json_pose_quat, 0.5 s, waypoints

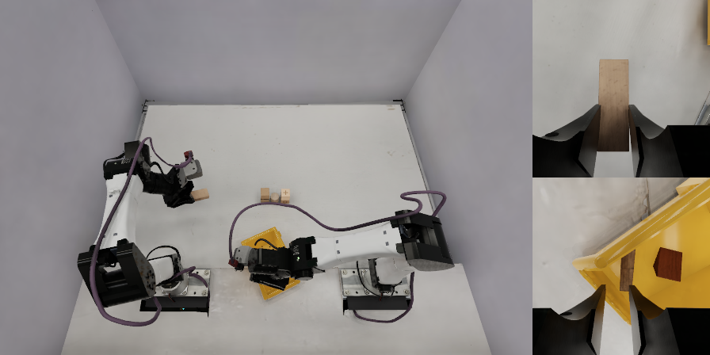R -2 7 65, 2 39 -92, 98 -19 -6, 25. L 226 260 168, 26 -65 -71, -92 -38 1, 30. Camera -169 29 963, 50 0 -87, 0 -100 0
{"right": {"position": [-0.002, 0.007, 0.065], "rotation": [0.146, -0.761, -0.618, -0.133], "gripper": 0.025}, "left": {"position": [0.226, 0.260, 0.168], "rotation": [0.216, 0.770, -0.513, 0.312], "gripper": 0.030}}

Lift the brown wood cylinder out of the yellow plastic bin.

{"right": {"position": [0.007, 0.009, 0.055], "rotation": [0.136, -0.766, -0.609, -0.154]}, "left": {"position": [0.225, 0.260, 0.168], "rotation": [0.215, 0.769, -0.514, 0.314], "gripper": 0.000}}
